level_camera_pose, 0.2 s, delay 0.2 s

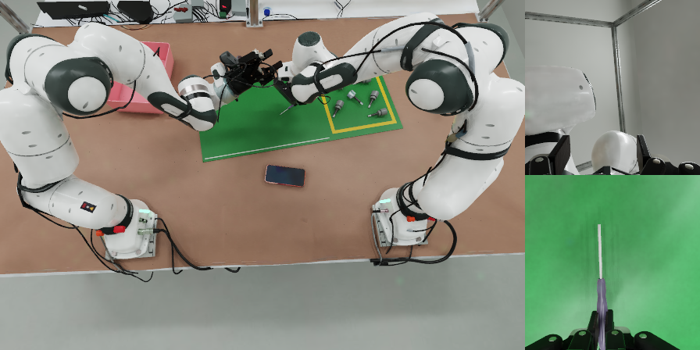R 154 969 653, 0 100 1, -63 -1 78, 10. L 46 653 600, 82 -54 17, -53 -84 -11, 64. Camera 1018, 1 95 31, 100 -1 0
R538742413500600501437499578010 L512663400582446517447416489064

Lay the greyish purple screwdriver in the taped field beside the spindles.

R557730410500600500441500581000
